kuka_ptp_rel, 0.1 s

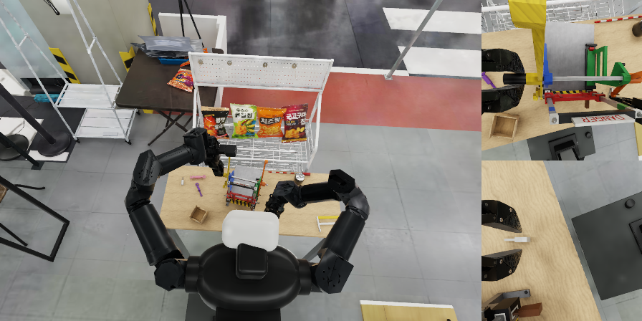R joints -103 -34 140 -109 5 8 45, 369 -148 40, 1 1 -100, 37 93 1, 28. L joints 74 147 66 -84 41 29 -63, 514 120 223, -10 -25 -96, -98 21 4, 18. Camera -125 42 1408, 52 -1 -85, 2 -100 3

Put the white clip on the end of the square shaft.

R: PTP_REL {A1 0.58, A2 0.42, A3 -0.01, A4 0.52, A5 0.08, A6 0.18, A7 -0.22}
R: GRIP(30.7)
L: GRIP(0.0)
